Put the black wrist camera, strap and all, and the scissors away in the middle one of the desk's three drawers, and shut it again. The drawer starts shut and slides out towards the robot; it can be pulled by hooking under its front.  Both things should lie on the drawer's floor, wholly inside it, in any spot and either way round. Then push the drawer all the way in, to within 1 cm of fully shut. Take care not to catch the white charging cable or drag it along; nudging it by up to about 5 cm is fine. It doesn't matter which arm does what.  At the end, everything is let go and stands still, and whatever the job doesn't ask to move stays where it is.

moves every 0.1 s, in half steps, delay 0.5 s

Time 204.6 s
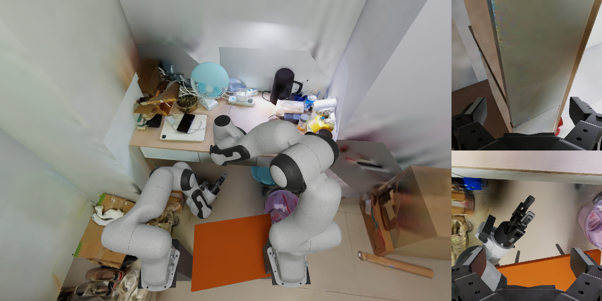C557 R488771419499600506600501495085e550644339 L492837431563462568495411455085e428745375

L494484499
L493490501
L493494501
L495498502
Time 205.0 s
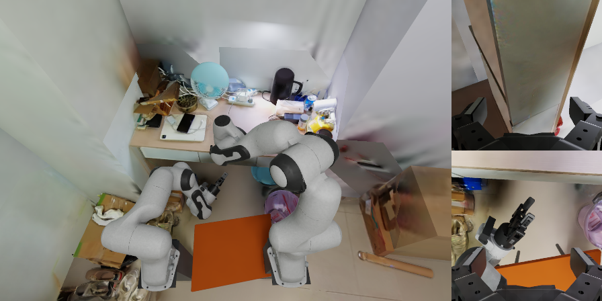C557 R488771419499600506600501495085e550644339 L492836430563462568495411455085e428744376

hold
hold
L503504499
L503504499
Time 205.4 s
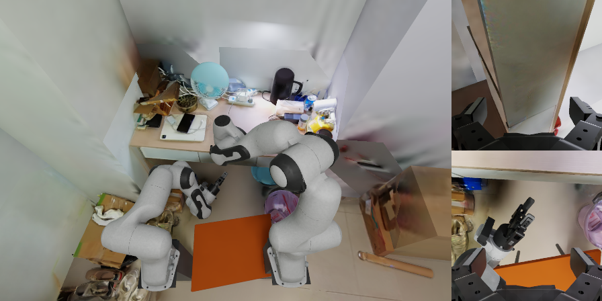C557 R488771419499600506600501495085e550644339 L492834430563462568495411455085e428742376

L502504501
L500504500
L500504500
L500504500
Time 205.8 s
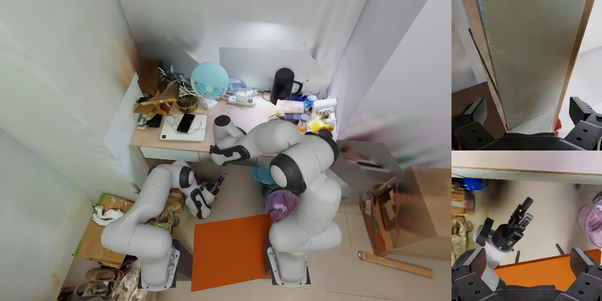C557 R488771419499600506600501495085e550644339 L491834430562463569495410456085e427741377

L500504500
L500504500
L500504500
L500504500
L499504502
L499504502
L499504502
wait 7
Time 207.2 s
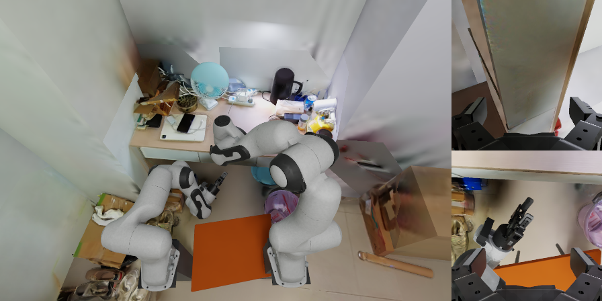C557 R488771419499600506600501495085e550644339 L491834430562462569495411455085e427742377

hold
hold
hold
hold
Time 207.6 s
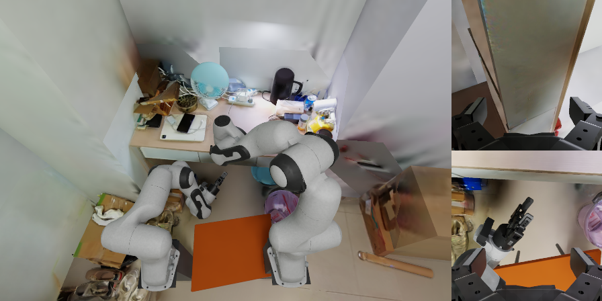C557 R488771419499600506600501495085e550644339 L491834430562462569495411455085e427742376

hold
hold
hold
hold
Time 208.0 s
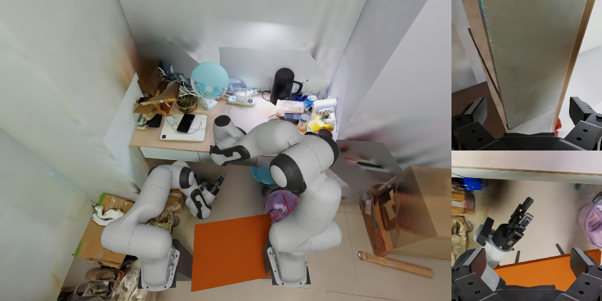C557 R488771419499600506600501495085e550644339 L491834430562462569495411455085e427742377

hold
hold
hold
hold
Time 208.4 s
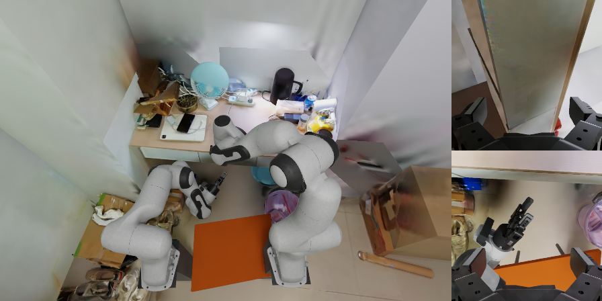C557 R488771419499600506600501495085e550644339 L491834430562462569495411455085e427742377

done
